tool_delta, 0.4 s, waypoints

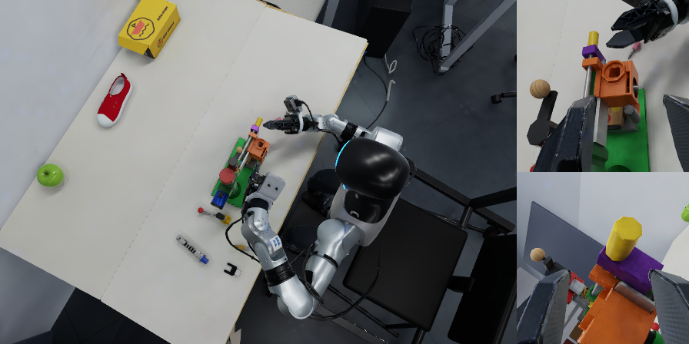R 36 1013 398, -90 -39 -19, -43 84 33, 44. L 16 887 213, 14 50 86, 87 36 -35, 39. Camera 1159, 0 97 24, 100 0 0

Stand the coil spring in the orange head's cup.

R511492494491491470501 L493506470499502500501
